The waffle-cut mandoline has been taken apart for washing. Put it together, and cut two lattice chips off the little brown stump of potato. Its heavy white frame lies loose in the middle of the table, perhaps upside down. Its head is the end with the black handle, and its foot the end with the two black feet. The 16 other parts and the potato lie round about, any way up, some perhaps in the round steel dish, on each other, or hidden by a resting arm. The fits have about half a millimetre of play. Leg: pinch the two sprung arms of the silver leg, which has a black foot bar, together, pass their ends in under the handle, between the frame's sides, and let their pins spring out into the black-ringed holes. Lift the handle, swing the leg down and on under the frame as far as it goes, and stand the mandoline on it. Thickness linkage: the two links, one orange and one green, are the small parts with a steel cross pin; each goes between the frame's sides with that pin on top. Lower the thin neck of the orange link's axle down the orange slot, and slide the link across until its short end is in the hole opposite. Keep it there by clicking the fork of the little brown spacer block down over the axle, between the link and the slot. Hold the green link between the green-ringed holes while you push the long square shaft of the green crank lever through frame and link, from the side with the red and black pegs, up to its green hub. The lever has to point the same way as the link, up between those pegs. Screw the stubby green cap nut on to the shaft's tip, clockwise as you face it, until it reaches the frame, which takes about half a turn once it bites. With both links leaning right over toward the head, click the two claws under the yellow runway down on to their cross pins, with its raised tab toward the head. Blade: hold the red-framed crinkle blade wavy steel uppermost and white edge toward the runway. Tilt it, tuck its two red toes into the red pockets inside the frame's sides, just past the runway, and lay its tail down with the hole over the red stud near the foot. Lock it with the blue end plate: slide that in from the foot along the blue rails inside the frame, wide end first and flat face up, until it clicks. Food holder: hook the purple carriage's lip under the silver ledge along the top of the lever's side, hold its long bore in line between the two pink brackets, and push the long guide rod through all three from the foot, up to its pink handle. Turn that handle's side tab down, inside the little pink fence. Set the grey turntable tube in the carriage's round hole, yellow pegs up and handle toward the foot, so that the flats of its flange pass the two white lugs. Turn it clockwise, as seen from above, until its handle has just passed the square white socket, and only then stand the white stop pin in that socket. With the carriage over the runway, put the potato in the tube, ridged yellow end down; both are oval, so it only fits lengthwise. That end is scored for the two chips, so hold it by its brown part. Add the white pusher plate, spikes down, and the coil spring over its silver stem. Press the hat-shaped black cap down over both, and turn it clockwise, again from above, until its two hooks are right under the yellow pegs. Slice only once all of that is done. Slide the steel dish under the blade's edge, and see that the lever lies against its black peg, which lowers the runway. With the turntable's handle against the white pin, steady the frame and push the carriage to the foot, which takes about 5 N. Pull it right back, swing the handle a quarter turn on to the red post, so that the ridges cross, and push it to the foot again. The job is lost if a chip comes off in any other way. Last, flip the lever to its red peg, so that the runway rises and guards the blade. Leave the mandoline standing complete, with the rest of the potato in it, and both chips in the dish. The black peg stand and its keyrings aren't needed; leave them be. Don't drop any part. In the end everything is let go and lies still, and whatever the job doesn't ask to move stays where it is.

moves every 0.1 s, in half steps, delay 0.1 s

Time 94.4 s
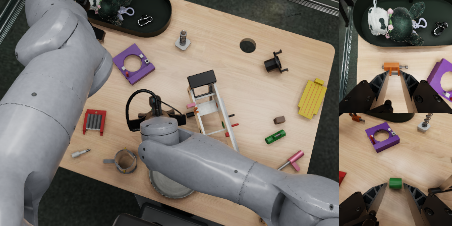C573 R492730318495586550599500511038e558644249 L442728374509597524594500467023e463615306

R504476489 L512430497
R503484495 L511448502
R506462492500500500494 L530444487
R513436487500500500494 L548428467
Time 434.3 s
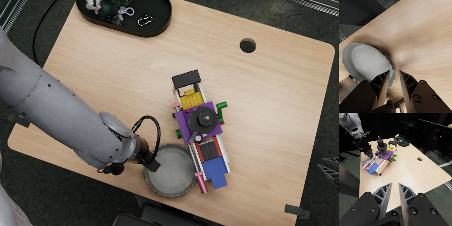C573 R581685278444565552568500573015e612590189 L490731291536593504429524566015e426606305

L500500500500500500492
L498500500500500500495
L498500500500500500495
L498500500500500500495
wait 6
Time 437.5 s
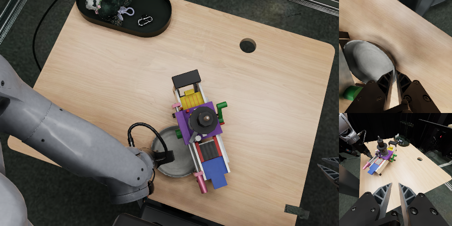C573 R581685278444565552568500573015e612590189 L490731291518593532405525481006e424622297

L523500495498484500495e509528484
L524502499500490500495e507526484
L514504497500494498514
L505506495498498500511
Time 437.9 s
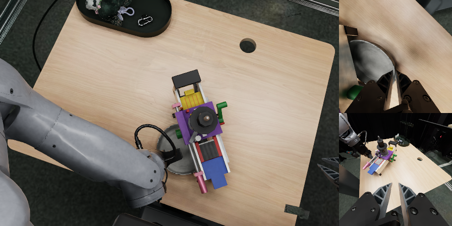C573 R581685278444565552568500573015e612590189 L494731290515593533407525472007e426627295

L510500500503500487507
L519494504508500474500e455512465
L515496501508498472500e447514456
L516500500506498472500
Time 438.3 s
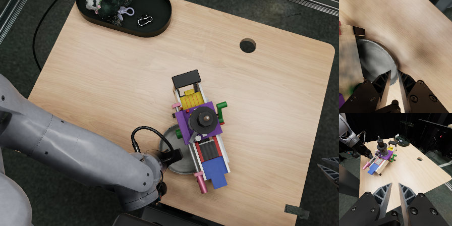C573 R581685278444565552568500573015e612590189 L497730291526589537411537473016e422629291

L524500505508498472500
L525500509506498474500
L515500505505498485500
L512500508505498487500e483514471
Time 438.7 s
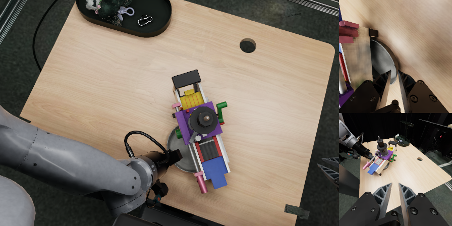C573 R581685278444565552568500573015e612590189 L501730292542580542420555475016e415631284

L520498506506500482500e482516467
L511502504505498485500
L509500502501498487500
L509498504501498487500
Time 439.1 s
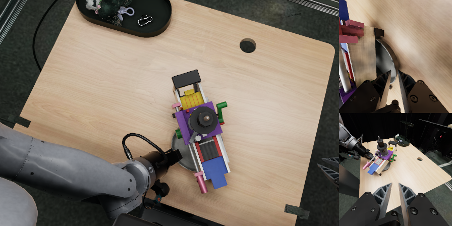C573 R581685278444565552568500573015e612590189 L504730293551574545426564478016e413633280

L512498506505500485500
L511500504505500485500
L507502505503498487500
L507500503503498493500
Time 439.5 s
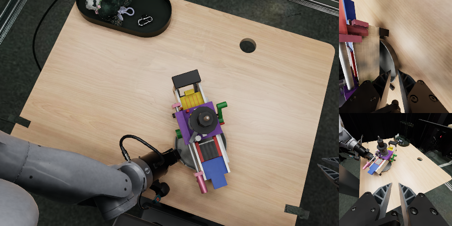C573 R581685278444565552568500573015e612590189 L506730294558567547434572480016e412635277

L504500501e497506488
L504498501e496504491
hold
hold
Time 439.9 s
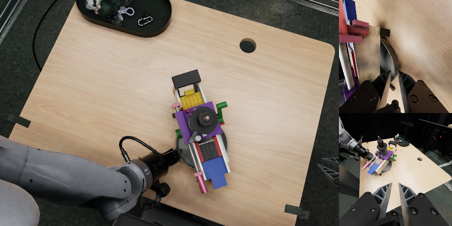C573 R581685278444565552568500573015e612590189 L507730294559565548435573480016e412636275

hold
hold
hold
hold
R494476510498500500529 L495492495
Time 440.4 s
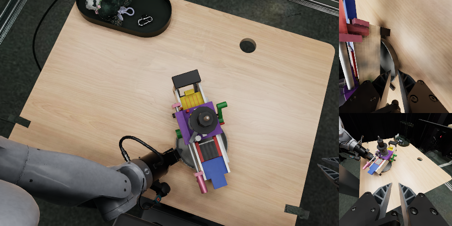C573 R581685278444565552568500573015e612590188 L507730294559565548435573480016e412635275

R488452521498502502529 L487484489
R471452543502502502516 L484484485
R458470548 L486488485
R446474553500500500500 L489488486
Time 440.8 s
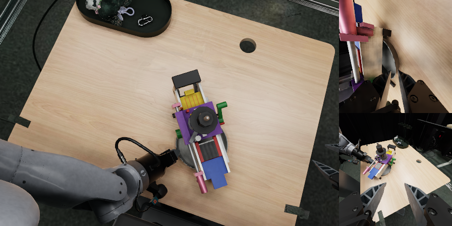C573 R576678284445565552570501572043e612589189 L504727292559565548435573480016e409633275

R465482535 L492492492
R460486532498498500500 L488480492498500500540
R451492538496500499500 L483462496497500503540e470474494
R437484547498496498500 L481452498497500503540e464466494
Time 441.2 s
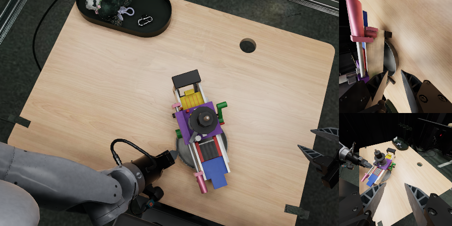C573 R569676290446567551570503571043e614590193 L502723291558566547434573479039e407631275

R458490530 L488468501498500500529
R455490528499496496500 L490468510492500508516
R446494533494496491500 L488456521485498514505
R427488539494492493500 L493438534484498512500
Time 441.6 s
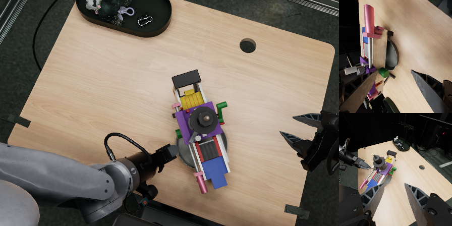C573 R560675297447570548570503571043e615591201 L498717291554572543430567475077e402625275

R450490525497494497500 L497458525492498508500
R449494518496492493500 L501464531494498508500
R441500521495492485500 L498468527485500514500
R422494526495486485500 L501456543485498514500
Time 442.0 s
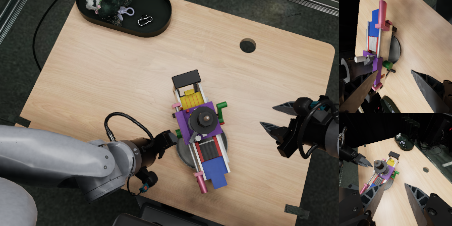C573 R550675301451575543568502574043e615592212 L497710295546581535425557467077e400619279

R448494516496490491500 L505468532493498506500
R447496510497488486500 L506468536490500508500
R438504506495486477500 L500468539477500517500
R436498506498486482500 L511460551488498509500
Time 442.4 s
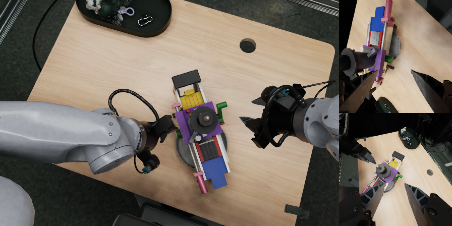C573 R539676304457583536563498578043e614593225 L495705300537590524420544460077e401615283

R439506495498482480500e478512566 L514464554486500509500
R439518485496480472500 L508466556473502518500
R434536482499482478500 L519458576477502515500
R443552482499486486500 L522462573478502511500e552510540
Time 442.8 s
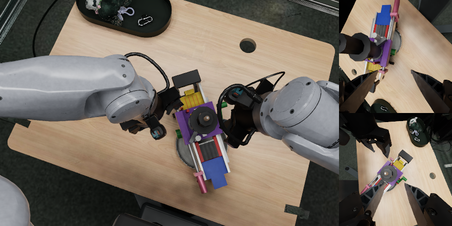C573 R528678303469590531553489584043e609595239 L496698310526596507415527455077e407614290

R463550482498490490500e471508552 L518474553483502508500e543510527
R481526490499494496500e483488533 L522478554481504506500
R496504501 L523478558474508510500
R503498505 L523478556485504505500
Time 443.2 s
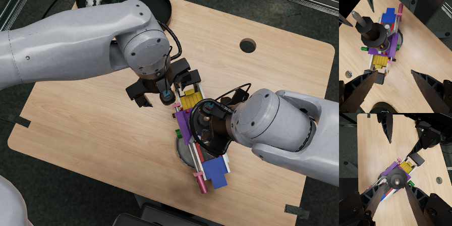C573 R522686301472592528547487587043e604597248 L499694320518598489412511455077e417615297

L527484549486508503500
Re495480513 L526490543482512504500
Re493474516 L531486546486510501500e572474537
R503498503 L521490530490506500500e549468528
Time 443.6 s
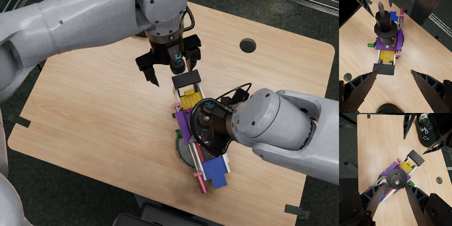C573 R522686301472592528547487587043e603595249 L503691329514596475408503460077e430614304

L513504524497506503500
L517516511496506501500
L517518502496506501500
Re493480514 L513514501498504500500e525484511
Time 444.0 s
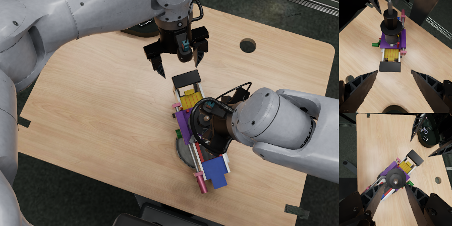C573 R522685301473592529547487587043e603593250 L507692334512595471407501464077e438611307

Re491478514 L510512500498504500500e521478512
L504508507
L508506506498504500500
L509508504
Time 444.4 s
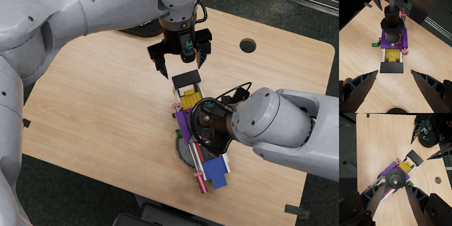C573 R522685301473592529547487587043e602590251 L508694334511594469406500467077e442609309

L509508502
Re494486510 L508508498498502500500e516482507
Re494486510 L504506499e512482508
L497500507
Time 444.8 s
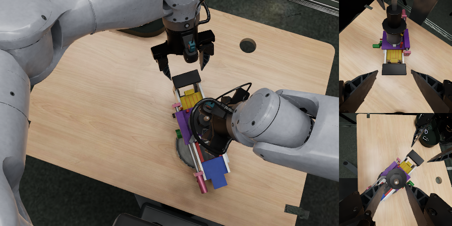C573 R522686301473592529547487587043e602589252 L510696334511594467405500468077e446609309

hold
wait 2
R497512505 L505510495
R494520510 L506520492502500498500
R495520505 L502520491
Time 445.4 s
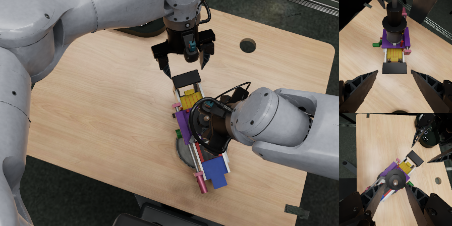C573 R522686302473592529547487587043e601589253 L510697334511594468405501468077e446608310

R497516503 L500518490
R497516503 L501516494
R497516505 L501516494e509492502
R497514503 L499514494e507490505
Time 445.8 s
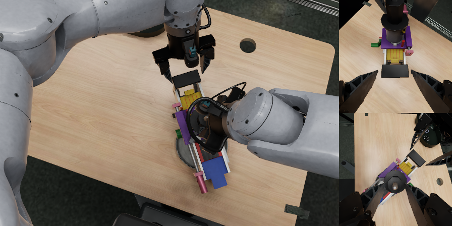C573 R521690303473592529547487587043e599591255 L511701332512594468405502468077e447609309

R498512502 L496508499
R498512502e492498510 L500508498
R498512502e492500510 L503508497
R499510504 L501512496
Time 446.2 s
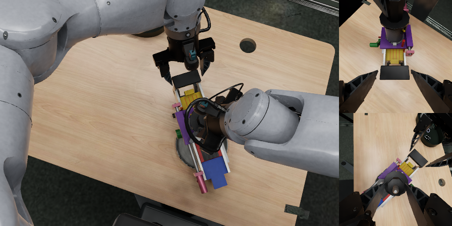C573 R520692303472592529547487587043e598591256 L511702332512594468405501468077e448608310

R501506504 L499508496
L499506496
R502502500498500498460 L500502498500500500460
R502502500498500498460 L500502498500500500460
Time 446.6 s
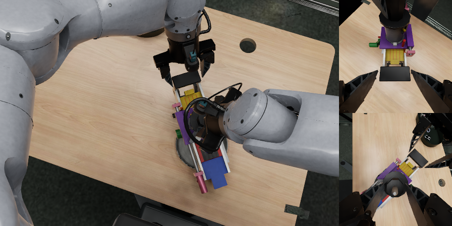C573 R520692304473592529547487587037e598591257 L511703332512594468405501468073e448609310

R500500500500500500469 L500502498500500500460
R500500502500500500469 L500502498500500500460
R500500502500500500469 L500502498500500500460
hold
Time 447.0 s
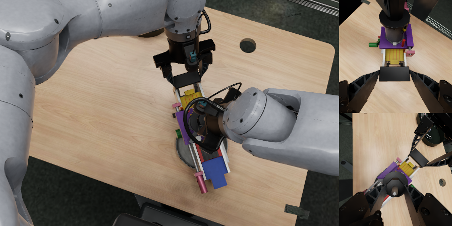C573 R520693303473592528547487587032e598591257 L511703332512594468405501468068e448609310

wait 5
R503502497
R506502492 L498502500
R509504484 L498504502
R509506477 L498504502
R510508471 L497504505
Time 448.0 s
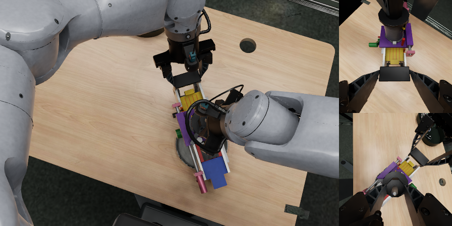C573 R521693302473592528547487587032e599591256 L511703332512594468405501469068e448609310

R511508467 L497504505
R513508464 L497504505
R513508464 L497504505
R513508464 L497504505
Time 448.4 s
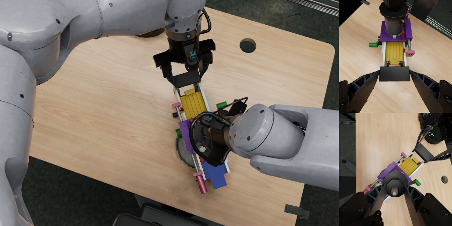C573 R523694297473592529547486587032e601592253 L511703332512594468405501469068e448609310

R513510464 L497504503e505490503
R512510462 L497504503e505488503
R511508467 L495504505
R508506474 L495504505
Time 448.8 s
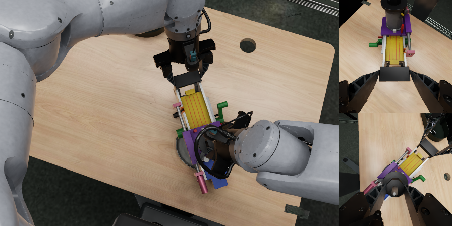C573 R525695291473592529547486587032e603592250 L511703332512594468405502468068e449607310

R506506480 L495504505
R504504483 L495504503
R505504485 L495504503
R504504483 L495504505
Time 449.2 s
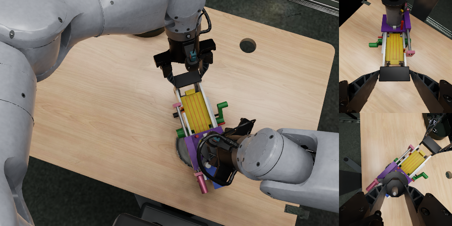C573 R526696288473592529547487587032e605592248 L511703332512594468405501469068e449607310

R503504487 L495504505
R503504487 L495504503
R503504487 L495504503
R503504487 L495504505
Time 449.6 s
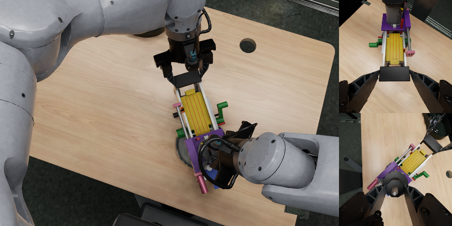C573 R526696287473592529547486587032e605592247 L511703332512594468405502469068e449607310

R503504487 L495504505
R503504487 L495504505
R501504487 L493504506
R501504487 L493504506
R501504487 L493504506
R502504489 L493504506
R502504489 L493504506
R501504487 L493504506
R501504487 L493504506
R502504489 L493504506
R502504489 L493504506
R501504487 L493504506
R501504487 L493504506
R498502500496502501490 L493504504
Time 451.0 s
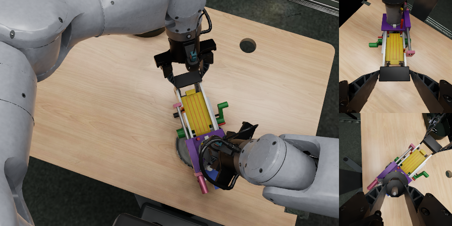C573 R527696286473592529547486587032e605592246 L511703332512594468405502469068e449607310

R497500513496504501490 L495504503
R494498520 L494502501
R493496522 L494502499
R492494528 L496502499
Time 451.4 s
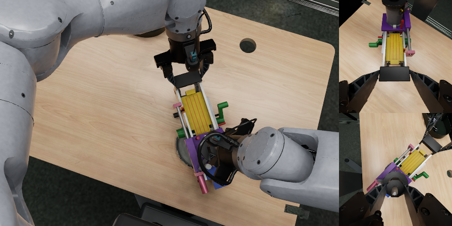C573 R525696289473592528548488587032e604592248 L511703332512594468405502468068e449607310

R491494533 L497502497
R491492535 L497502497
R491492535 L498502498
R491492535 L498502498
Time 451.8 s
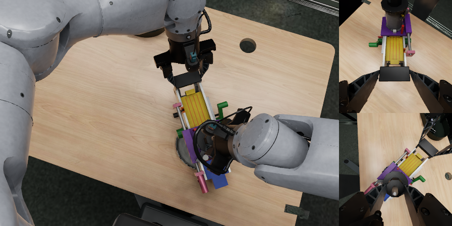C573 R524695293473592527548489587032e602592251 L511703332512594469405502468068e448607310

R492492537 L497502497
R492492537 L497502497
R491492535 L498502498
R490494531 L498502498
